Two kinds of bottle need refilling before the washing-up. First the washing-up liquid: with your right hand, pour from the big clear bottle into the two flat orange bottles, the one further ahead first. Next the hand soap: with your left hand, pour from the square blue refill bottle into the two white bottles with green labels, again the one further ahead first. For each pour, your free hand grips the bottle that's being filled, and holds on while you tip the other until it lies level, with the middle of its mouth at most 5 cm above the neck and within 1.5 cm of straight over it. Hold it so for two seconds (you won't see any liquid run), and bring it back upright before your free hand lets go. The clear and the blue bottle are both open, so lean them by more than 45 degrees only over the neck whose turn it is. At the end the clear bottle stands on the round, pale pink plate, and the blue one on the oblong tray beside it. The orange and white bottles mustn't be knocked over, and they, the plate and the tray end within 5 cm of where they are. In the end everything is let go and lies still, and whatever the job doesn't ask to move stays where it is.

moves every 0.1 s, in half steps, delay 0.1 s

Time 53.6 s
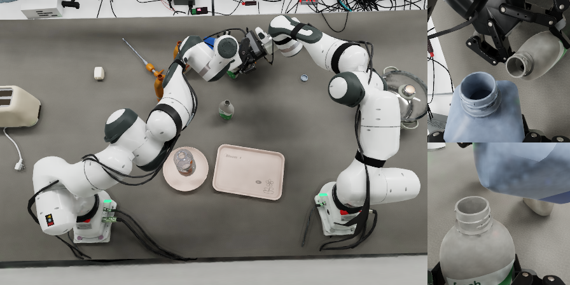C571 R519809447419549469464500593069e620721372 L508784459496579561473558423067e437718326

R501504497 L489502518536500553490
L488500516533500550490
L488500516528498541490
L489502512523498532490
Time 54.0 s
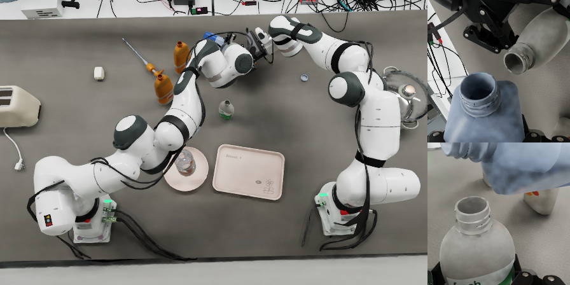C571 R519810447419549468464500593069e620721372 L508782461481568571460561432067e440726325

L491506511519498525490e498540513
L489508510515498520490
L488510508511498515490
L488514508506498513490
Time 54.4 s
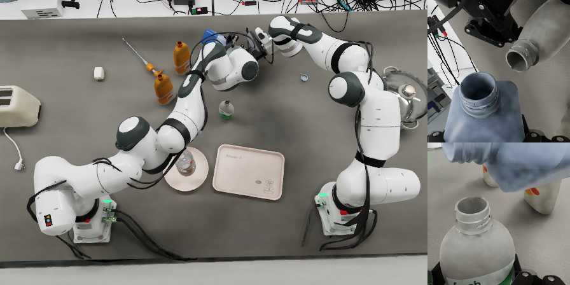C571 R519810447419549468464500593069e620721372 L508781461476561575455562436067e440730326

L488516508506498511490
L490516508505498509490
L496514506504500507490
L499508503
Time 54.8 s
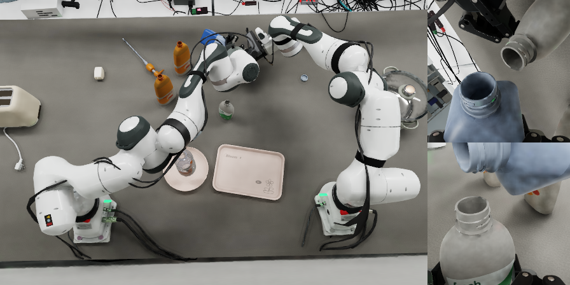C571 R519810447419549468464500593069e620721372 L507782462473559576453561436067e440731327

hold
L500494500
L498490501
L496492501
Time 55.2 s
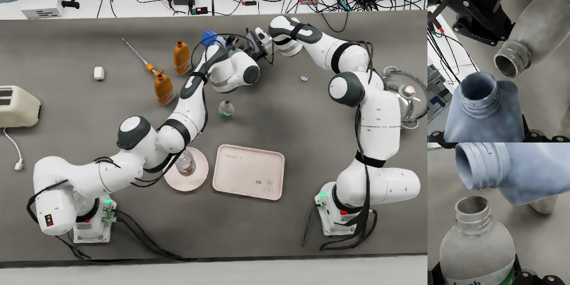C571 R519810447419549468464500593069e620721372 L507783462473558577452561437067e439733327

L496494499
L497498499
hold
L497500497
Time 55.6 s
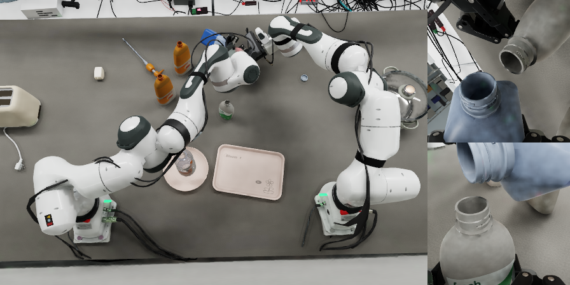C571 R519810447419550468464500593069e620721371 L507782462473557577452562438067e439733327

hold
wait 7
L501500496
L503502497
hold
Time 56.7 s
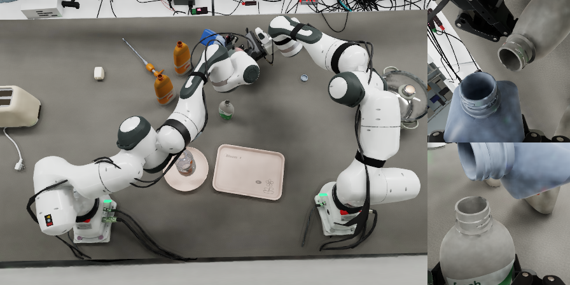C571 R519810447419550468464500593069e620721371 L506782462472557577452561437067e440732327

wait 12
L501502502499500498490
L501504502499500496490
L503510501491500486490
L502516499484500478490
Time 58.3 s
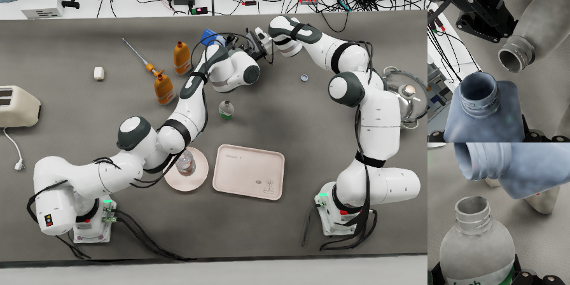C571 R519810447419550468464500593069e620721371 L507782462473557577452562437067e440732327

L503522495473498462490
L501520491464498453490
L502516487457500447490
L503510482454502443490
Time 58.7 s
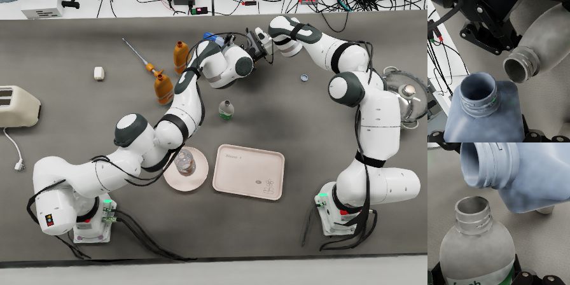C571 R519810447419550468464500593069e620721371 L508786463484569571464563431067e438728328

L506506479454502441490
L507502477454502441490
L509500476456502441490
L511494475456504441490
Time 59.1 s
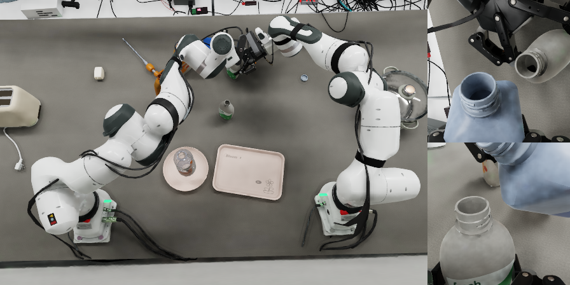C571 R519810447419550468464500593069e620721371 L508788463506584554482554418067e434718332

L506486481457504440490
L504476486457504440490
L498460492459504440490
L494448496459504438490
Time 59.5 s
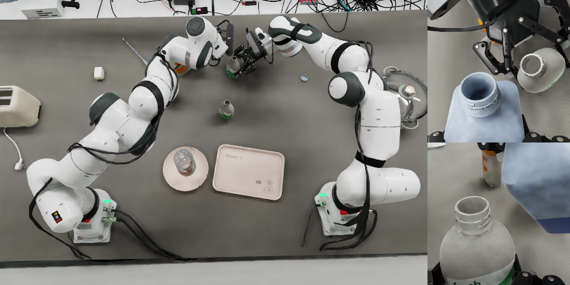C571 R519810447419550468464500593069e620721371 L507789463531588536495539408067e426711339

L491434497457504438490
L489420497457504438490
L490408501459504440490
L493398504464504442490e419484549
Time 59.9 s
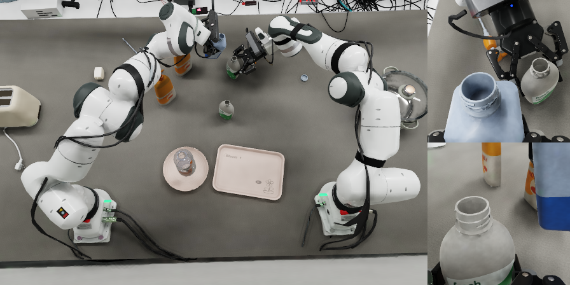C571 R519810447419550468464500593069e620721371 L503784464555581519505519402067e415707347

L503406503474506452490
L509416503481506460490
L517434501488504470490
L525450498493504479490
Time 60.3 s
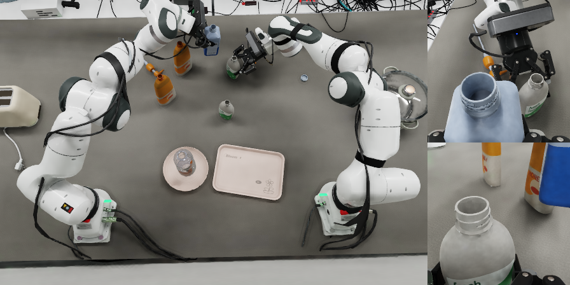C571 R519810447419550468464500593069e620721371 L499776466570571509508505400067e406705352

L528458495497504484490
L528462495498504486490
L522462497498504488490
L519462500498504488490
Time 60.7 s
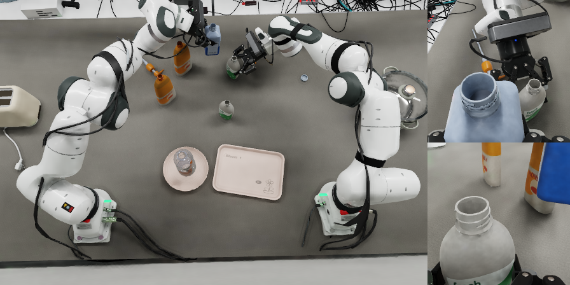C571 R519810447419550468464500593069e620721371 L500775465572569507508502400067e405705353

R500498500500502500521 L515468501499504490490
R500498500500502500521 L508480504500502494490
R503496501500500500521 L501492504
R504496499500500500515
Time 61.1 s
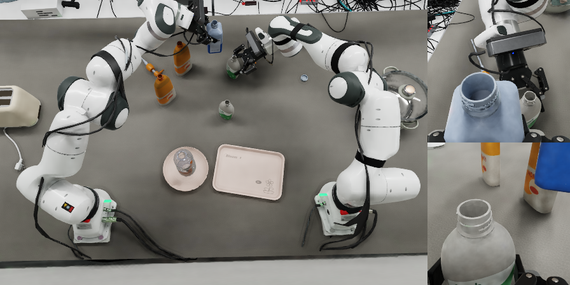C571 R519810447419550469464500593081e620721371 L502770465575566506506502400067e405705353

R518486505501500497500 L501506502
R532476508503500495500 L502506499
R556460517503500491500 L502506499
R574446520504500486500 L503504501
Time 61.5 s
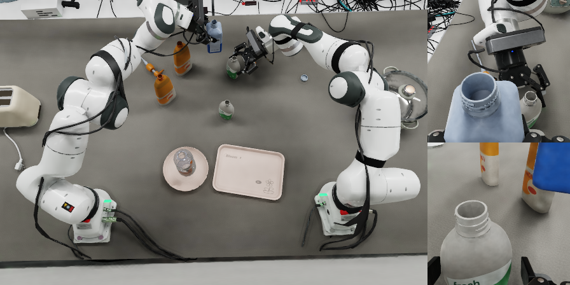C571 R520809449419551470465500594089e620719371 L502770465575566506506502400067e405705353

R592438510502498487500
R602436496501496489500
R609438454498492494500
R613442415496492499500
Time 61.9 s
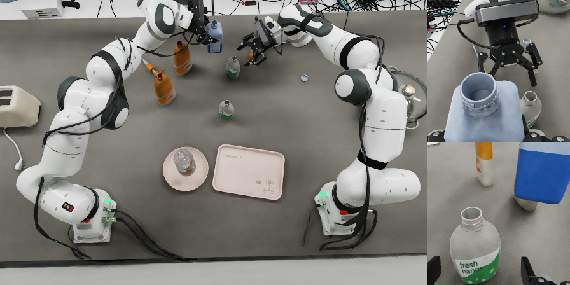C571 R530798454420554473467499594089e624712369 L502770465575566506506502400067e405706354

R591454365495488504500
R564458330496486506500
R516474303497482505500
R480490290500480500500
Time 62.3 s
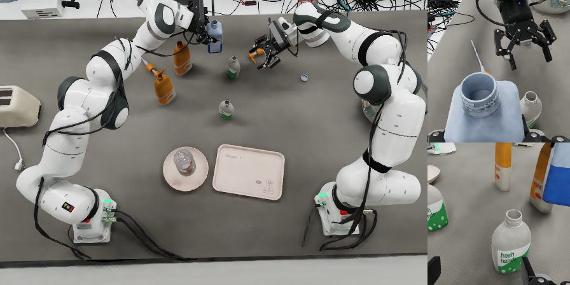C571 R542791442420551468464501593089e631699364 L502770465575566506506502400067e405706354

R447512299503480497500
R427528309505480496500
R430536344505482496500
R440538374507484496500
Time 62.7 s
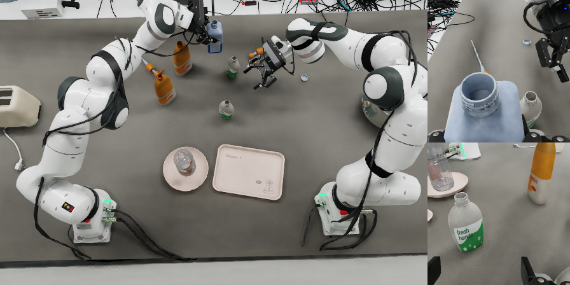C571 R533792415424551460455502589089e631687356 L502770465575566506506502400067e405706354

R463528418506488498500
R481516449506492500500
R498504473505494503500
R504496486505496503500
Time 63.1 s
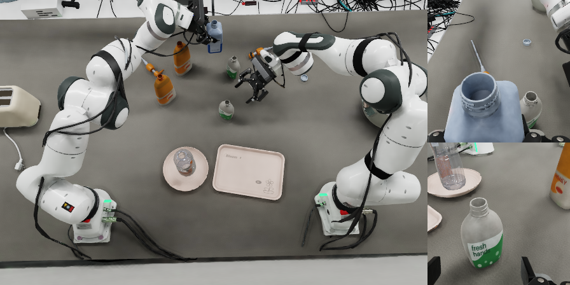C571 R526797403427553457450503587089e627685354 L502770465575566506506502400067e405706354

R505494490505498503500
R505494490
R505494490
R505494488
R506494487
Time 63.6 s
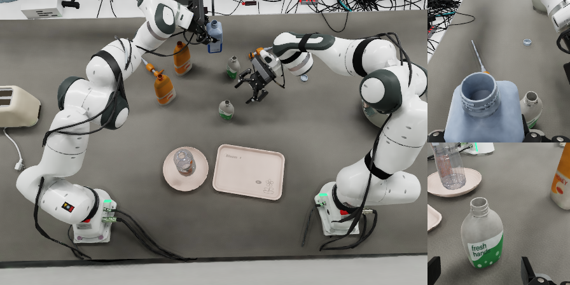C571 R526797403427553457450502587089e627685354 L502770466575566506506502400067e405706354

R505496490
R504496492
R501498496
hold
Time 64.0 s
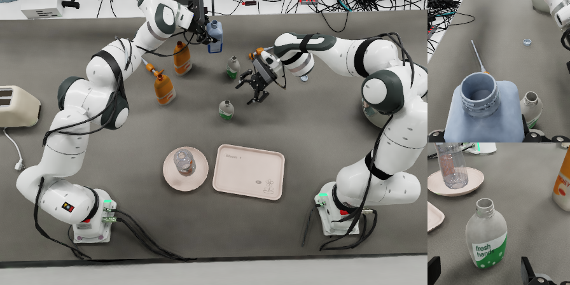C571 R527797401427553457449500586089e627684353 L502770465575566506506502400067e405706354

hold
hold
R497500503
R497500503
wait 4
R494504500
R489508499
R474520490497500503500
R460534479496498506500
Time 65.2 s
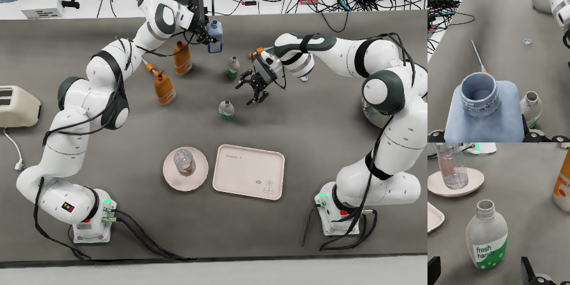C571 R526796401427553457450500586089e627684353 L502770465575566506506502400067e405706354

R443548468496498506500
R433560463494498508500
R433560463494498508500
R439554467496498508500
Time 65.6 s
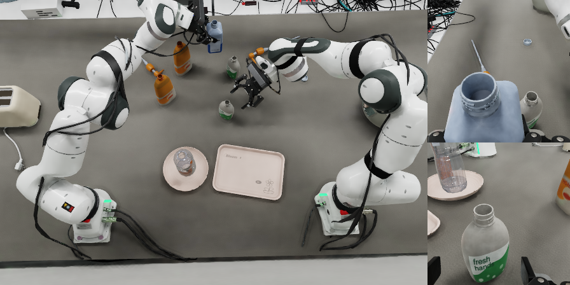C571 R520801397426550456449500586089e625686356 L502770466575566506506502400067e405706354

R446546476496500508500
R448538483496500508500
R456530489497500505500
R460526494
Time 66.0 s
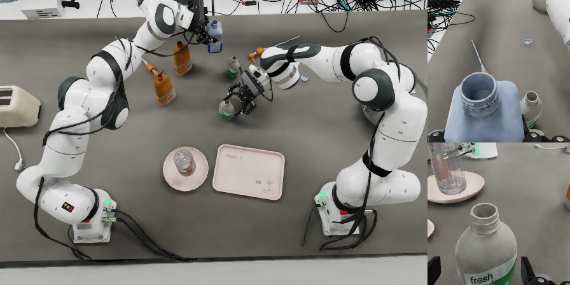C571 R513806391424547455449500586089e623691359 L502770466575566506507502400067e405706354

R468520500 L499498498500502500490
R473516502499500504500 L499498496500504500490
R480512504 L491494467500514500490
R484510507 L485490440500522500490
